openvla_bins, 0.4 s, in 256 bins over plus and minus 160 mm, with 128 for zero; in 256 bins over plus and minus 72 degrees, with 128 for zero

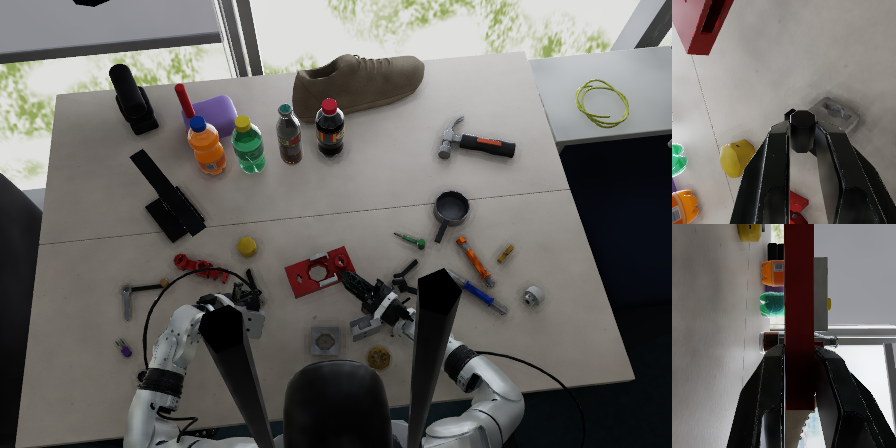R 17 102 1041, -78 -55 30, -2 -45 -89, 14. L -162 145 1042, 48 -12 87, -20 95 24, 13. Camera 1047, -1 -44 -90

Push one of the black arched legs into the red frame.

128 128 128 128 128 128 0 127 119 110 127 132 119 0
